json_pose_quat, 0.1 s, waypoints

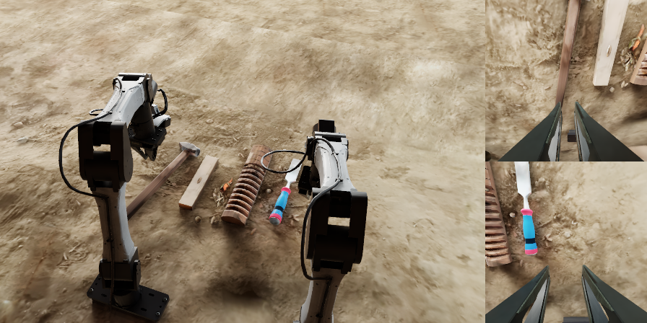R 363 -155 451, 21 0 -98, 0 -100 0, 47. L 345 328 463, -1 0 -100, 1 -100 0, 21. Camera -373 -202 1334, 65 23 -72, 33 -94 0
{"right": {"position": [0.363, -0.155, 0.451], "rotation": [0.001, 0.994, -0.002, 0.108], "gripper": 0.047}, "left": {"position": [0.345, 0.328, 0.463], "rotation": [0.001, 1.000, 0.006, -0.004], "gripper": 0.021}}

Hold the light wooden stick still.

{"right": {"position": [0.363, -0.156, 0.450], "rotation": [0.004, 0.995, -0.004, 0.100], "gripper": 0.048}, "left": {"rotation": [-0.001, 1.000, 0.004, -0.003], "gripper": 0.022}}
